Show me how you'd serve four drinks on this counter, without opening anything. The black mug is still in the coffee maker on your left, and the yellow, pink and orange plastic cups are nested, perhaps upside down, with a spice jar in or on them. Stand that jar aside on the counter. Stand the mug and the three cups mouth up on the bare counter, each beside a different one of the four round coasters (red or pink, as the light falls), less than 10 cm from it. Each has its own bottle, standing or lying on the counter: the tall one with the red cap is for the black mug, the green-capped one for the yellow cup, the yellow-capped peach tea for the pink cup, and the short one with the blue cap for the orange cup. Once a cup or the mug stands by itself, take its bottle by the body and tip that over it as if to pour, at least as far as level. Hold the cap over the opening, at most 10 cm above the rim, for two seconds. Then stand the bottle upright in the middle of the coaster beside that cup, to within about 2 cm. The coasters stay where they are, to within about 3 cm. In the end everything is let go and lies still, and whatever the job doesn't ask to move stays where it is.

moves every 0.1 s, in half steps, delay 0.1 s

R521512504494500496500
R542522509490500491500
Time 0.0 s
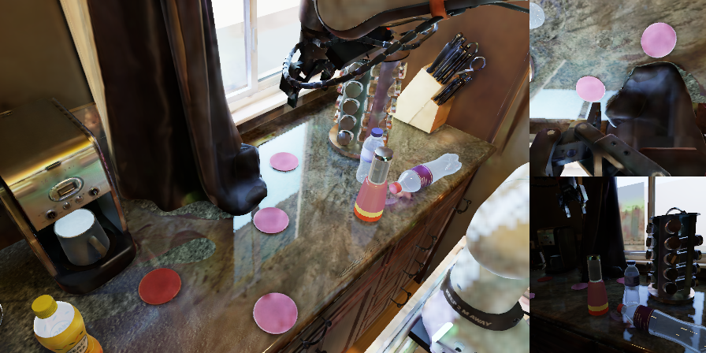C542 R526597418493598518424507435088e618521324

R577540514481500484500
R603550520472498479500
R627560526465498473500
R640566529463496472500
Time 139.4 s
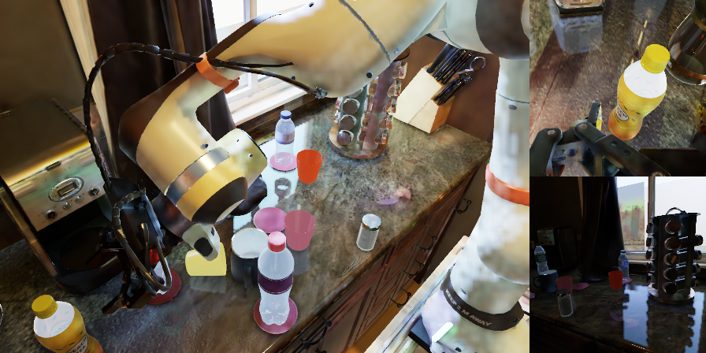C542 R433636325426556464450490586087e563530355

R471602508482536488500
R475578508490528491500
R483546505496516495500
R488524503499508498500
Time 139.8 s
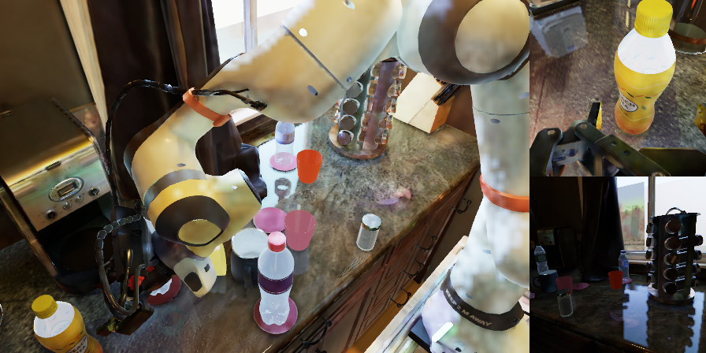C542 R431648325424557471464500593087e555536355

R493512503
R497510503
R499512503
R501514502
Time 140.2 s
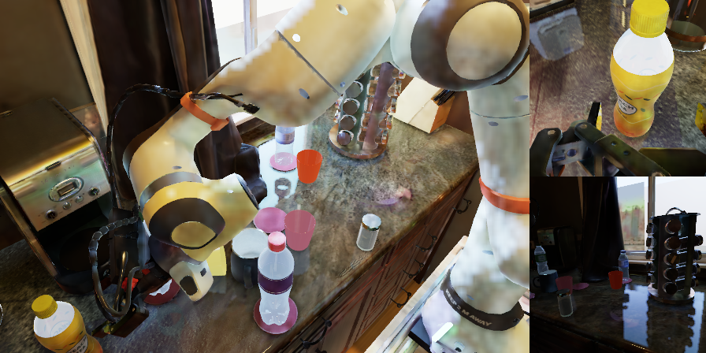C542 R429648325423557472467502594087e553537355

R501514502
R500510500
R500506500
hold
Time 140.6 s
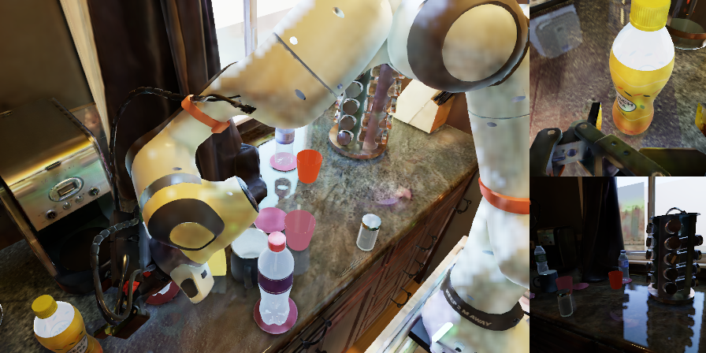C542 R430650326423558472467501594087e553537355

hold
hold
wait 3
R480514493500496500500
R460530486500490500500
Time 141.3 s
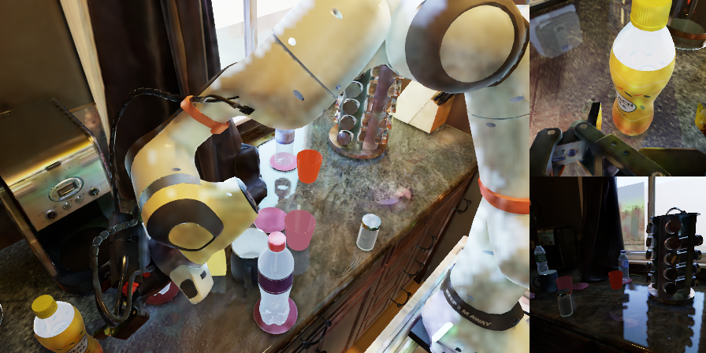C542 R429650325423558472467501594087e552538355

R434550475502486499500
R417568467501482497500
R421568465498486496500
R431558468496490495500
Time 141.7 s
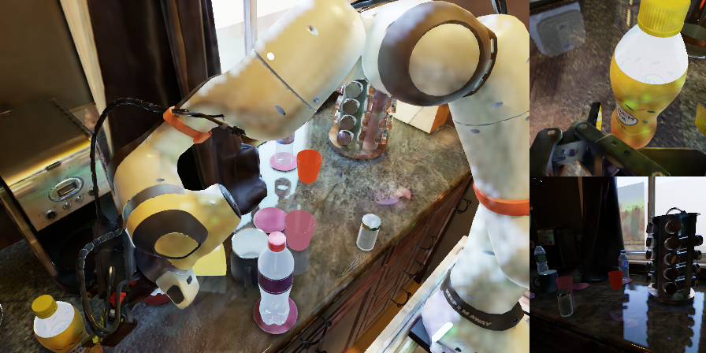C542 R420657322425557468459498591087e545546356

R448542478495496498500
R461526484
R474510489
R484502493
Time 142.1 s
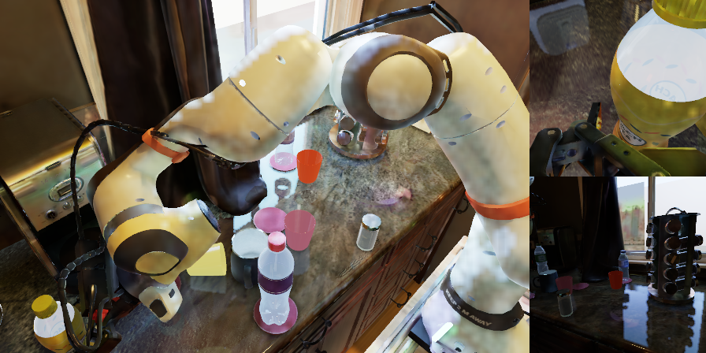C542 R414663319426557466458499591087e538554357

R490498497
R495498498
R497498497
hold
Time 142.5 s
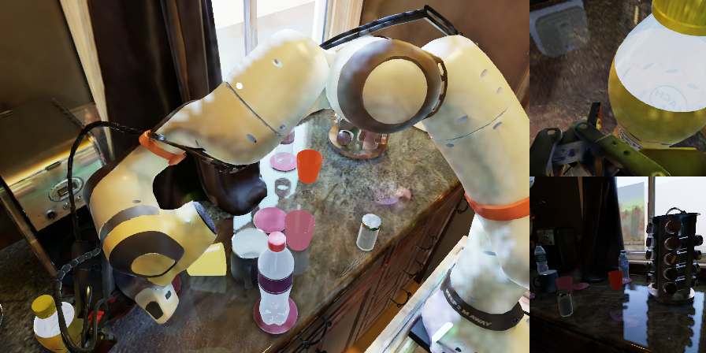C542 R414662319425557466458499591087e538555357

hold
hold
hold
hold
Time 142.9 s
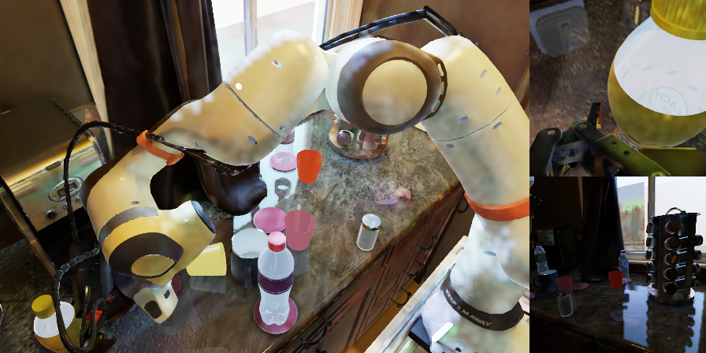C542 R413662319426558465457500590087e538555357

hold
hold
hold
hold
R501500502500498500460
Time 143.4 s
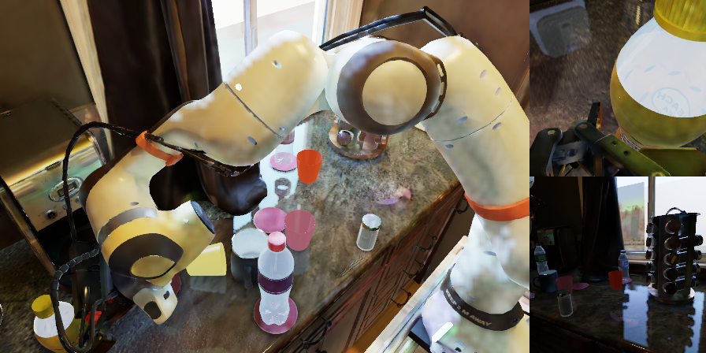C542 R413662319426558465457500590087e537555357

R501500502500498500460
R499500503500500500460
R500500504500500500460
R501500502500500500460
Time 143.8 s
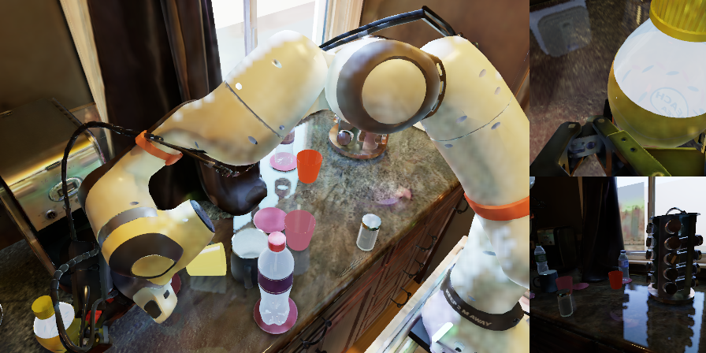C542 R413662319426558465457500590063e537555357

R500500500500500500460
R500500500500500500460
R500500500500500500460
R500470500
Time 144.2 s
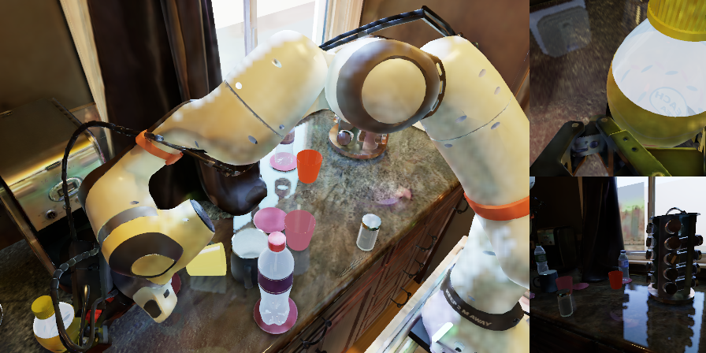C542 R413662319426558465457500590062e538555358

R499440498
R501392502500506500490
R506356508500508500490
R531336533500514500490
